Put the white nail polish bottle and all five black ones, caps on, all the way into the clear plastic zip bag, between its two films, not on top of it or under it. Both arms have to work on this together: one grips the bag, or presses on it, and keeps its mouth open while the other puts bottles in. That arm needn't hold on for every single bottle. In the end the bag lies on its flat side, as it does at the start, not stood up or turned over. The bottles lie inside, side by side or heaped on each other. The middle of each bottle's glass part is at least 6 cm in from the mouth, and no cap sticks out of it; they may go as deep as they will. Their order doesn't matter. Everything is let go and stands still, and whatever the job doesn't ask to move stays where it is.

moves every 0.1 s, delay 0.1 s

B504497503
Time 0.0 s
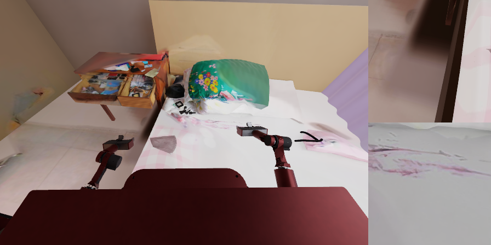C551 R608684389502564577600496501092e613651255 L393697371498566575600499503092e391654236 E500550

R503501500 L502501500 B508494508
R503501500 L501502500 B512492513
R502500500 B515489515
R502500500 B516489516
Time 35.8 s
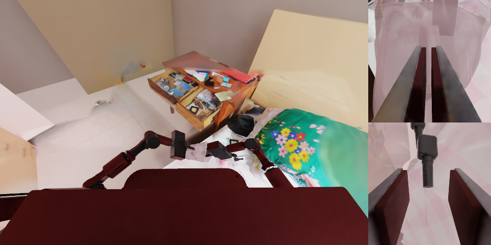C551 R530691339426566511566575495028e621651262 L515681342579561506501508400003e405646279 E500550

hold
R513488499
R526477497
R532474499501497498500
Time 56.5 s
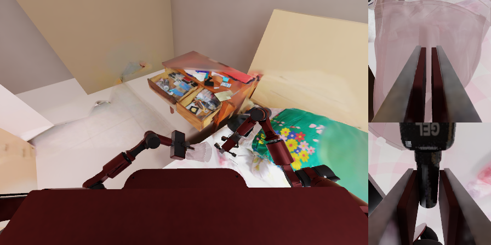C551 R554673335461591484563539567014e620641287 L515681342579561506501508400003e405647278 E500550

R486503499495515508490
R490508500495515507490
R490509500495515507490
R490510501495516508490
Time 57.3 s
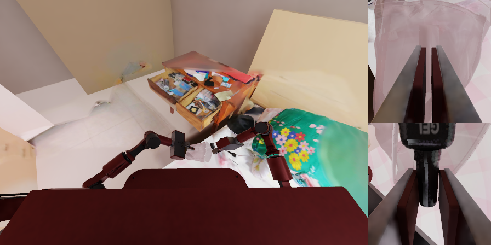C551 R544678336437577496574562526014e615649270 L515681342579561506501508400003e405647278 E500550

R491510501495516508490
R491510500495514507490e495507476
R490510501495514507490e494506477
R491510502497510505490
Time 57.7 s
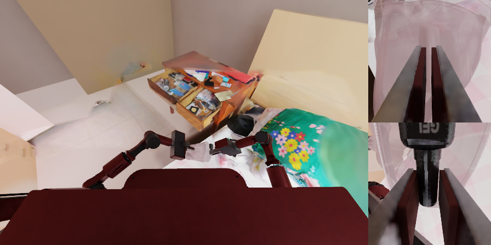C551 R541682337429570506570571504014e612653260 L515681342579561506501508400003e405647278 E500550

R490510501498506503490
R490509501499503501490
R490509501
R490509501
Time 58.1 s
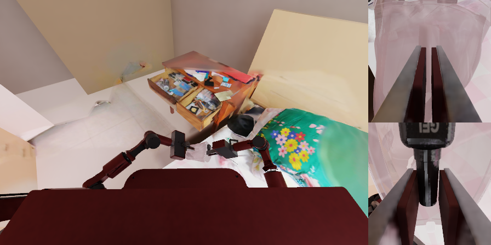C551 R536685337426567511567575496014e609654255 L515681342579561506501508400003e405647278 E500550

R490509501
R491509502
R490509502
R490509501
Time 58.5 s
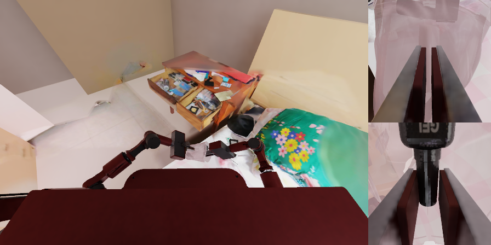C551 R532689338426567511566575495014e606654255 L515681342579561506501508400003e405647278 E500550

R490509501
R494505501500500500514
R499501500500500500513
hold
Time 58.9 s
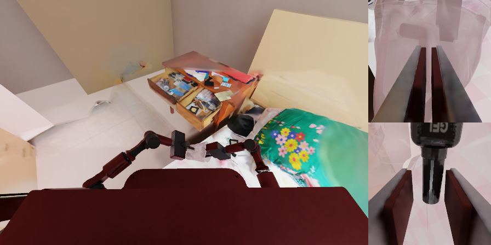C551 R529692338426567511566575495025e604655255 L515681342579561506501508400003e405647278 E500550

hold
hold
hold
R514487499
